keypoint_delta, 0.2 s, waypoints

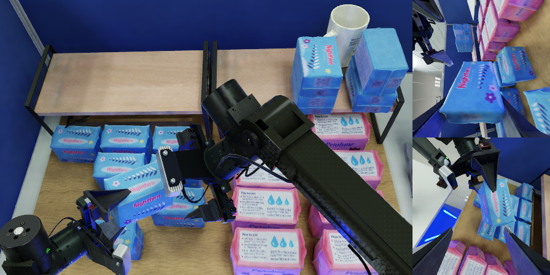R -76 607 290, -68 73 -11, -29 -13 95, 88. L -187 659 288, 70 24 68, -16 97 -18, 77. Camera 859, -5 83 55, 100 6 0

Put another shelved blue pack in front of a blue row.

R500500500502501496499499504 L516506485518464492524547455
